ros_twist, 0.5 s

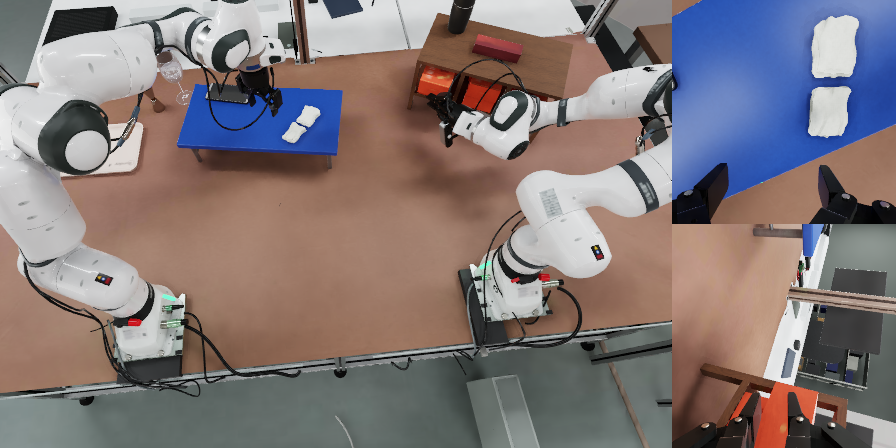R 567 -400 160, 84 47 -26, 14 27 95, 25. L 511 141 254, 0 0 -100, -59 -81 0, 76. Camera -320 -10 1136, 43 -3 -90, -10 -99 -2

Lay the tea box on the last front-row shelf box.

right_twist: {linear: {x: 0.000, y: 0.000, z: -0.001}, angular: {x: 0.00, y: 0.00, z: 0.00}}
right_gripper: {position: 0.026}
left_twist: {linear: {x: 0.000, y: 0.000, z: 0.000}, angular: {x: 0.00, y: 0.00, z: 0.00}}
left_gripper: {position: 0.076}
